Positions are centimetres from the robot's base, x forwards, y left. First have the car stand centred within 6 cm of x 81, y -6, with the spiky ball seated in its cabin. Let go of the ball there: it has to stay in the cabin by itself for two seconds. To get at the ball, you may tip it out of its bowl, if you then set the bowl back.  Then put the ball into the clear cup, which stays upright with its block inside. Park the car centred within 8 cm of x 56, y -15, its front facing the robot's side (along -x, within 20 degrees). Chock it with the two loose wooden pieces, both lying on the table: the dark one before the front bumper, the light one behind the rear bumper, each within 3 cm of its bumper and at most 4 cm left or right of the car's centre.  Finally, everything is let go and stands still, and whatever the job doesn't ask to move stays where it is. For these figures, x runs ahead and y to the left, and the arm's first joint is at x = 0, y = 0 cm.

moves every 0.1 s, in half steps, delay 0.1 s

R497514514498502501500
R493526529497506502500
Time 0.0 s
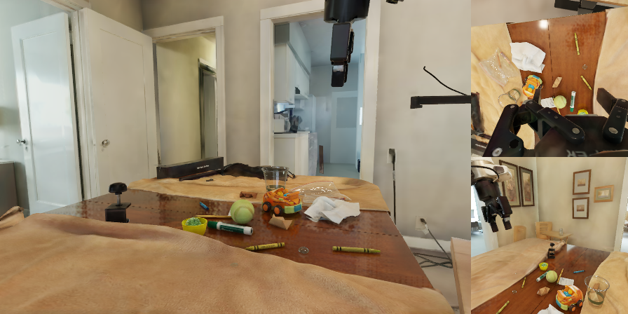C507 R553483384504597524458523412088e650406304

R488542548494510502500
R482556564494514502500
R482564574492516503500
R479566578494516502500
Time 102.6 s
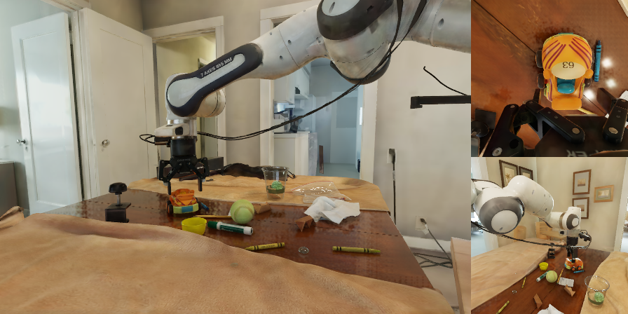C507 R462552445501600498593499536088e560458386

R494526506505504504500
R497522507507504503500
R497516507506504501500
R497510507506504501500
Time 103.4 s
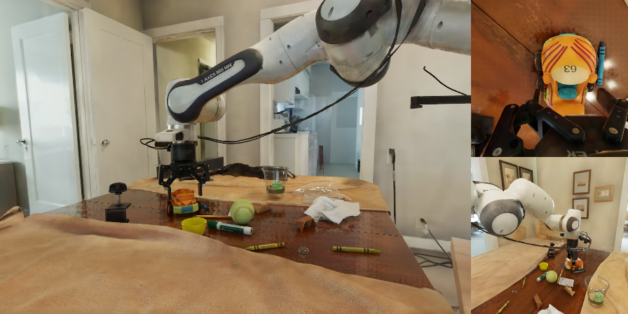C507 R461555446501600499593500536088e560459386

hold
hold
R504496499
R504492499
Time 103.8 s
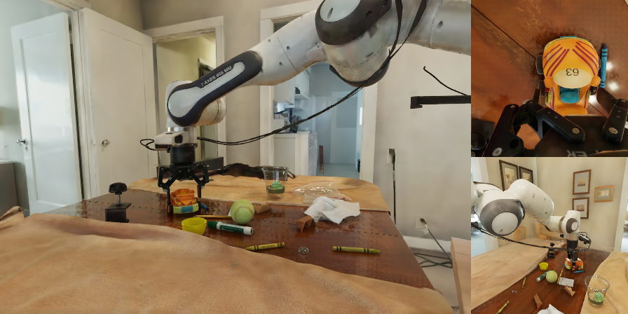C507 R461557446500600500594500535088e560459386

R503492498
R502494499
hold
hold
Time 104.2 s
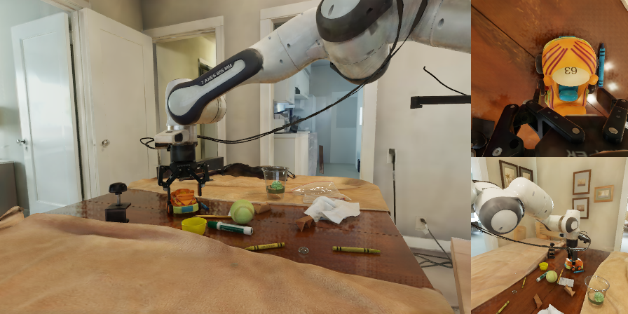C507 R461556446500600501594500535088e560458385

hold
hold
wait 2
R500502500498500501460
R500502500497500499460
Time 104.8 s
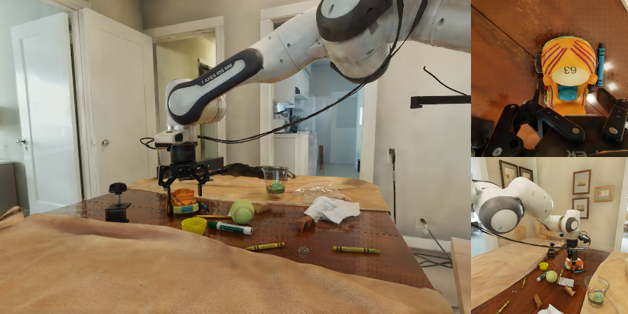C507 R461556446500600501594499535087e560458385

R499502498498500501460
R499502498498500501460
R499502498497500499460
R499502498497500499460
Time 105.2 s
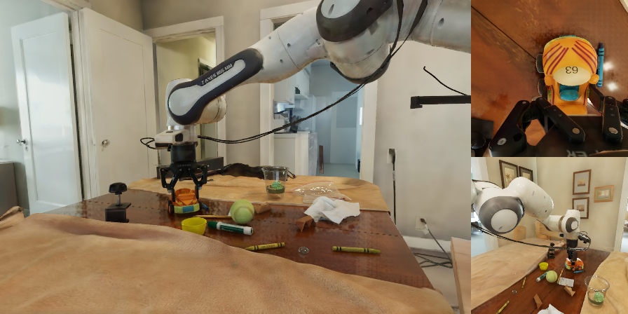C507 R461556446500600501594499535067e560458385

R499502498497500499460
hold
hold
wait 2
R497478499
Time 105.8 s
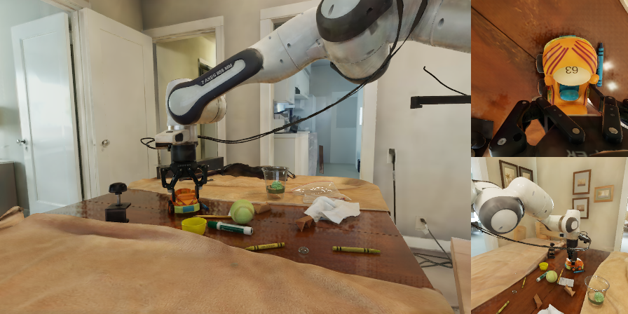C507 R462556446500600501594499534067e560458385

R496454498
R501436497501512502490
R508422497501524502490
R524422494501538502490
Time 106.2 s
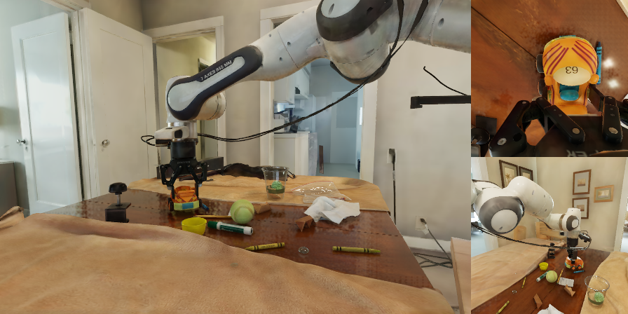C507 R461552446500600499595500532067e561457385

R538430489502548499490
R552440485501554497490
R560450482502556496490
R565456482505558497490
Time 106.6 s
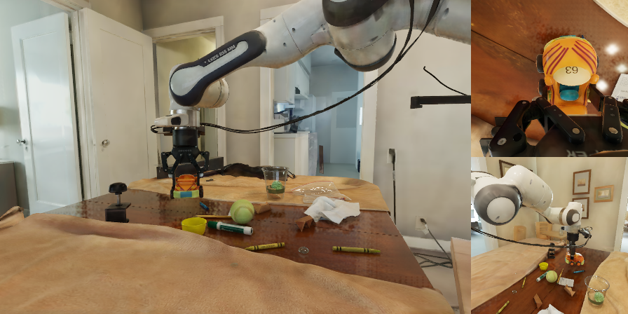C507 R463544446499600498600501509067e563450385

R567460485506558498490
R568462484506558498490
R571464485506558498490
R572466486507560500490
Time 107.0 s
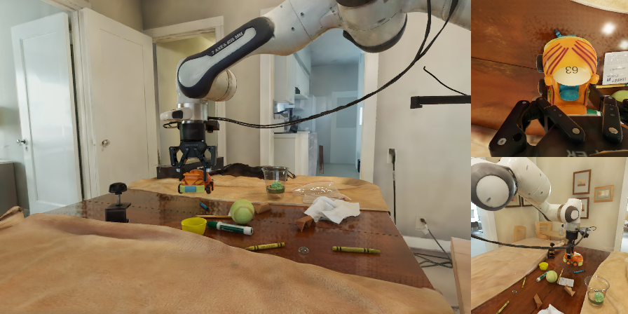C507 R471540443501600496597499477067e568440384

R572468486509560499490
R574468485509560499490
R574468485507558500490
R574470485507558500490
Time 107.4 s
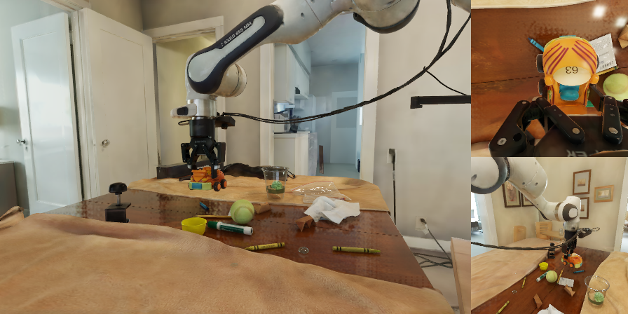C507 R478538442501600497588497453067e572433382

R574470485508560502490
R572472486508560502490
R573472483508560502490
R573472483508560502490
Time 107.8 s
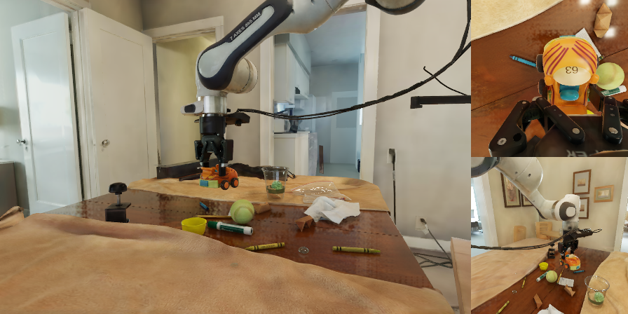C507 R485536440501600496571496430067e576426379

R574472485508560502490
R574474485508560502490
R574474485508560502490
R574476485508560502490
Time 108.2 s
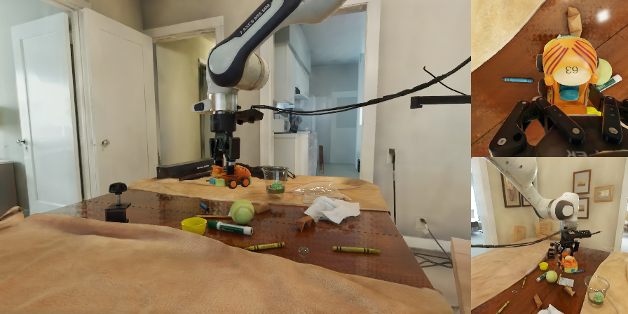C507 R494535438501600496544496410067e580419375

R571478485508560502490
R571480485508560502490
R570482483508560502490
R570484483510558501490
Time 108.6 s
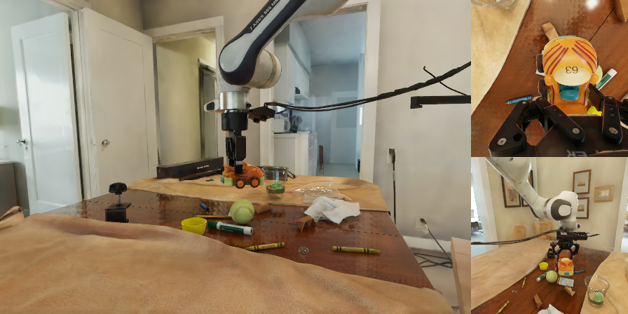C507 R501534436501600496520496402067e583415371

R570484483510558501490
R567488482508560502490
R567490482508560502490
R566494483508560502490
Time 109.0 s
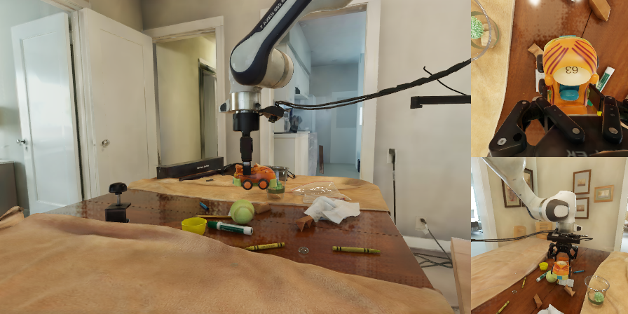C507 R510535434502600496491496400067e586411368

R563498483508560502490
R560504482508560502490
R558508483508560502490
R554512484508558502490
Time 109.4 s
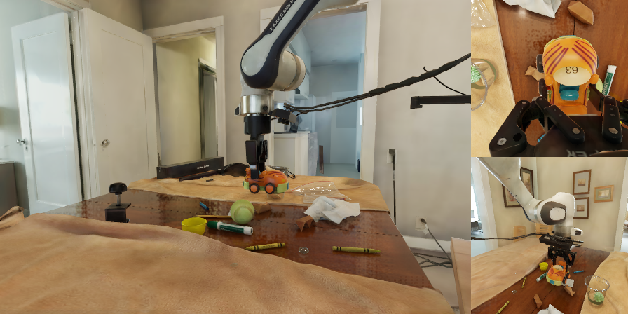C507 R517537433502600495462497407067e588409366

R550516484509558503490
R543520486509558503490
R539524486508560502490
R533530488508546502490
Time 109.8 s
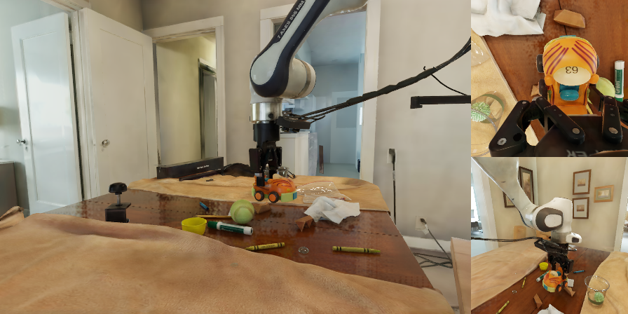C507 R523543431502600496435498424067e589408365

R523534492508532502490
R516534495508522502490
R511526498507514503490
R507522500507508503490
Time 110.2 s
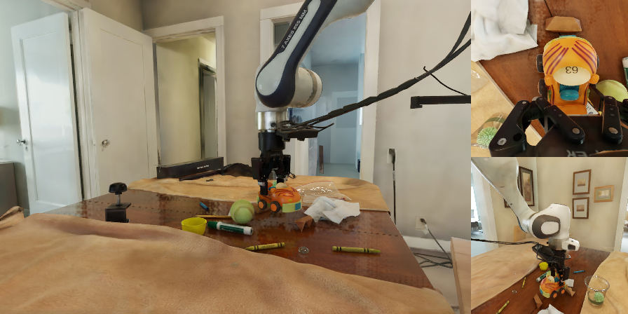C507 R526548429502600496426499433067e588409366

R507518503507506503490
R507514503507504503490
R506512501507504503490
R506510501507504503490
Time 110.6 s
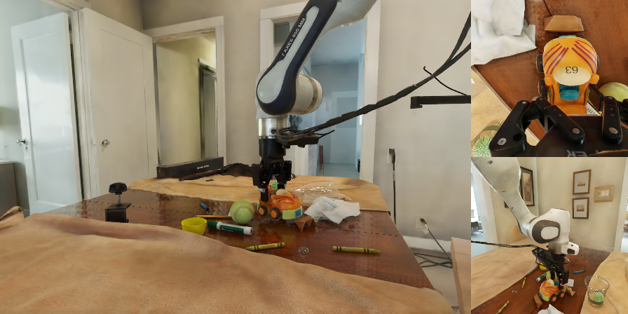C507 R526552429502600496425499434067e587410367

R506510501508504502490
R506512501508504502490
R507508503508502502490
R507504503507502503490
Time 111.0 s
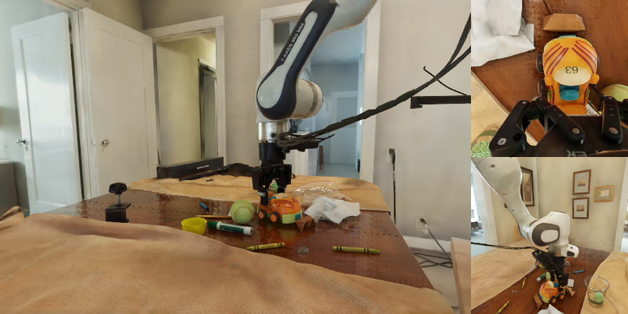C507 R526555429502600496425499434067e586411368

R508498505507502503490
R509496503507502503490
R509496503507502503490
R508496502507502503490
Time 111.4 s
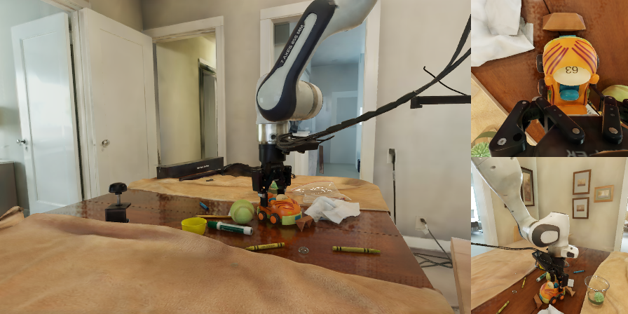C507 R526555429501600496425499434067e585412368

R509496499506502501490
R508496495
R507496493
R506496494
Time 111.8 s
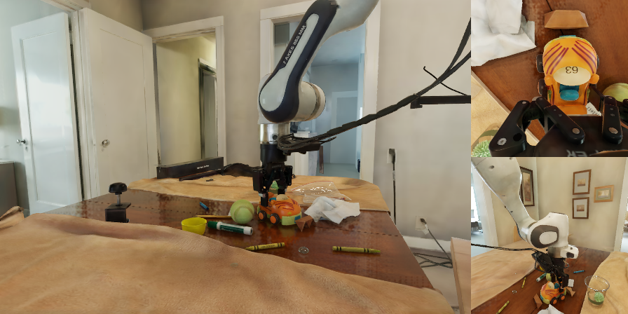C507 R526556430500600498424499435067e586411368

R503496498
R501496502
R501496504
R499496506
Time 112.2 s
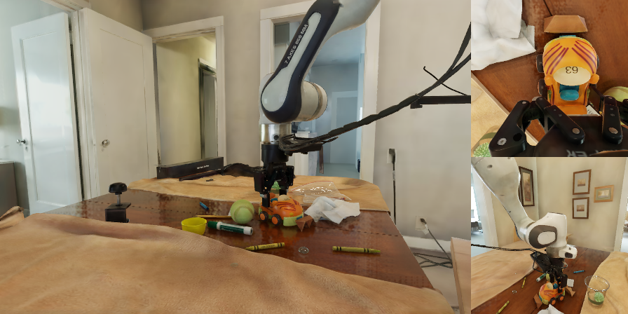C507 R527556429500600499424500435067e586411367

R498496504
R498496504
R497496502
R497498502
hold
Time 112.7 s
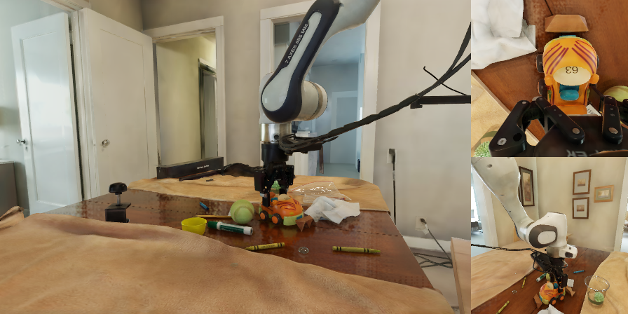C507 R527555429500600499424500435067e586411367

hold
hold
R498500501500500500521
R498500501500500500521
R498500501500500500521
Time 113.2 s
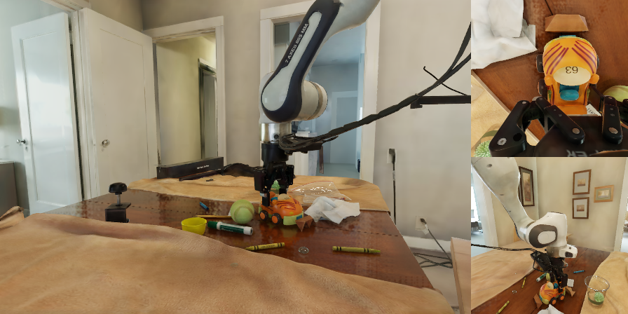C507 R527555429500600499424500435071e586410367

R498500501500500500514
R500502500500500500505
hold
R500504500
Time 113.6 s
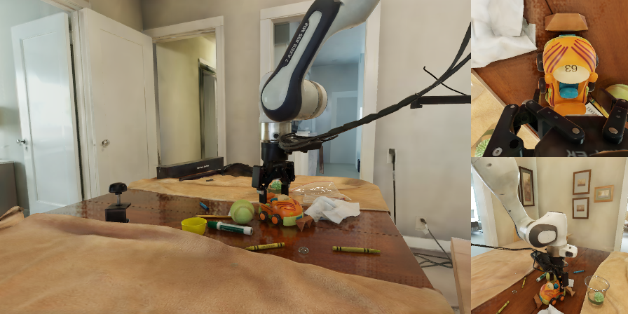C507 R527554429500600500424500435088e587410366

R500504500
R500504500
R500504500
R500504500
R500504500
R500480500
R500458500
R500424500
R502396496
R505378492
R505370490
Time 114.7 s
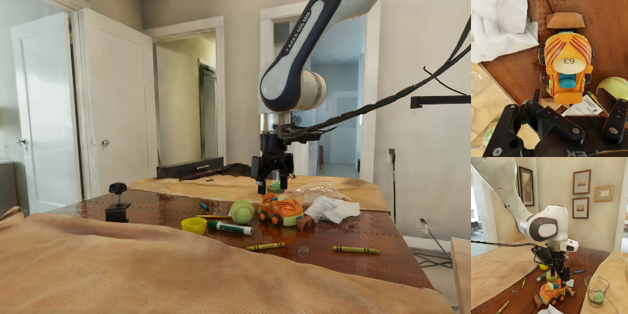C507 R526546431500600501424501435088e589407363

R505372485
R503374483
R502390482
R502402482494500502500
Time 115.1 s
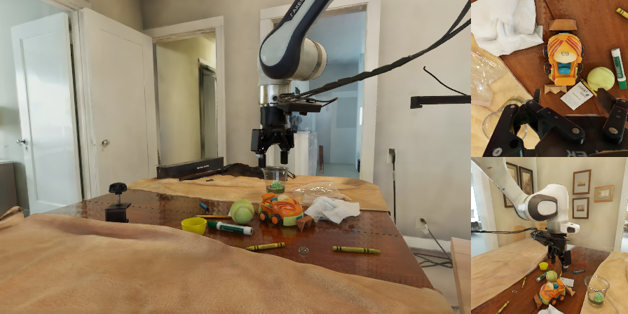C507 R527526432501600502424502435088e596401355

R500436481494498502500
R500464481493498500500
R498484482493498500500
R497494485491498501500
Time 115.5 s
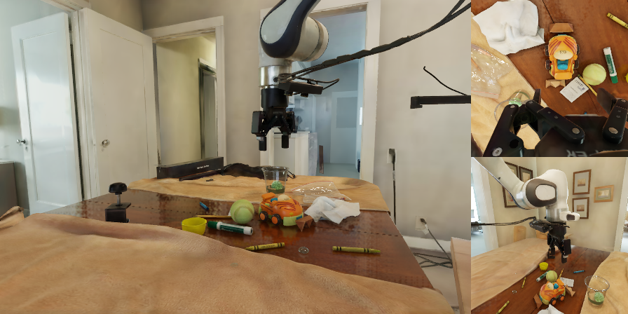C507 R527519431501600503423502436088e599399351

R496494486494498502500
R497494488494498502500
R496494491494498502500
R498494494
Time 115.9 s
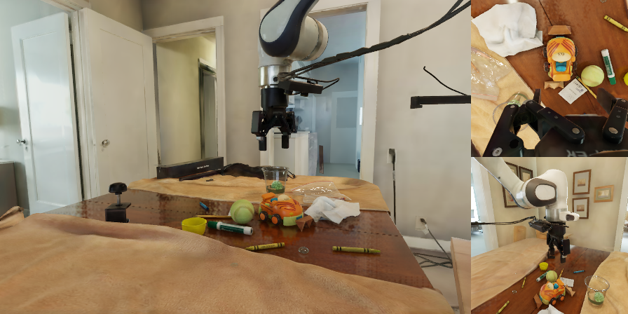C507 R527519430501600501423501436088e599399351

R499494498
hold
hold
hold
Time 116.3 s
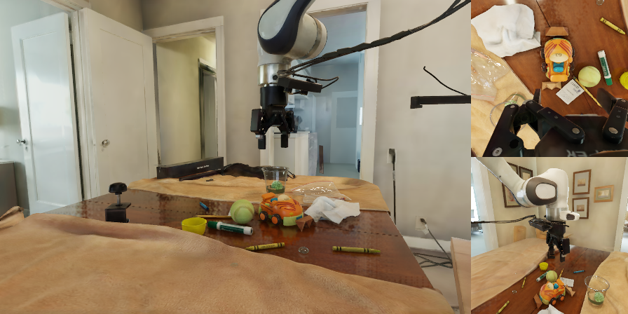C507 R526518429500600499424500435088e599399351

hold
hold
hold
hold
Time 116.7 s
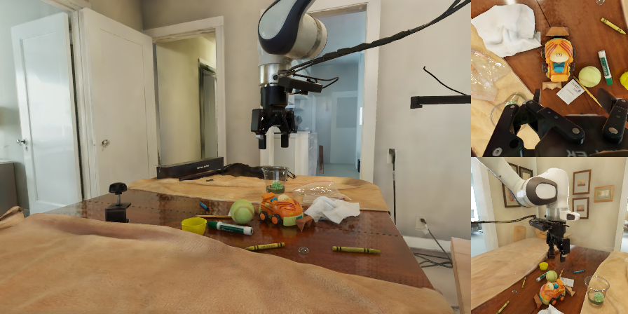C507 R527518430500600499424500435088e599399351

hold
hold
hold
hold
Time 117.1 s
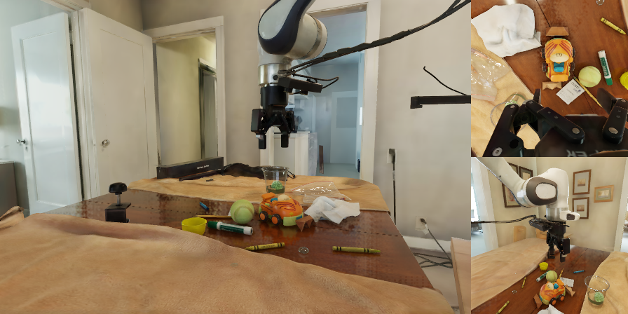C507 R527518429500600499424500435088e599399351

hold
hold
hold
hold
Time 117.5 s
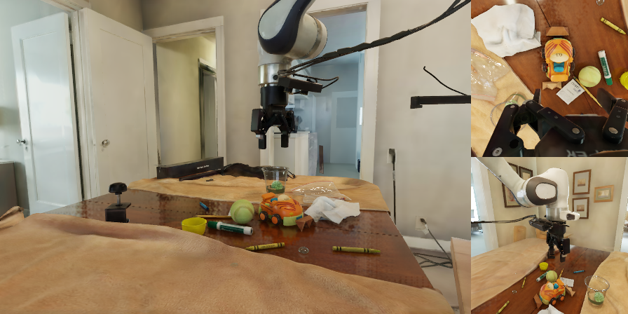C507 R527518429500600499424500435088e599399351

hold
hold
hold
hold
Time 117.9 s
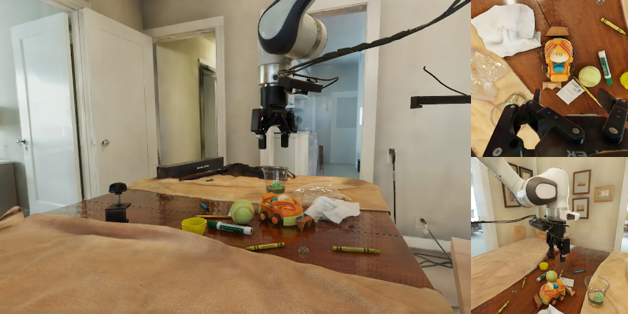C507 R527518429500600499424500435088e599399351

done
